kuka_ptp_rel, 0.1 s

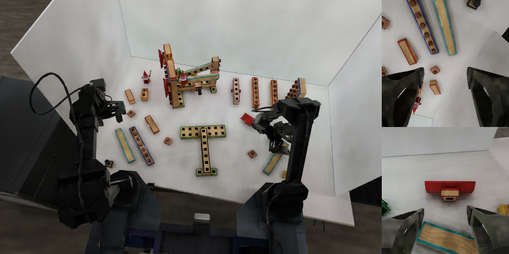R joints 10 33 33 -52 69 157, 272 -397 52, -24 -79 -56, -96 29 0, 60. L joints 18 -30 40 -1 70 0, 226 359 259, 16 5 -99, -30 95 0, 55. Camera -197 31 996, 50 3 -87, 7 -100 1

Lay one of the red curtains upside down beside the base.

R: PTP_REL {A1 -0.18, A2 0.21, A3 0.04, A4 -0.37, A5 -0.19, A6 0.71}
R: GRIP(61.1)
